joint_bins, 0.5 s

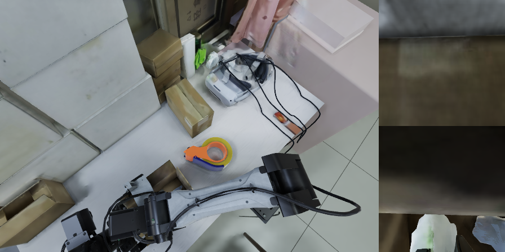R joints 59 111 88 -53 12 63, 246 60 86, 29 8 -95, -8 -99 -11, 16. L joints -13 94 48 -36 45 -102, 243 100 55, -6 -71 -70, 100 -9 0, 95. Camera 145 -5 750, 30 -28 -91, -69 -73 0

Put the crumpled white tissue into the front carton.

128 128 125 132 128 128 34 128 128 128 128 128 128 229
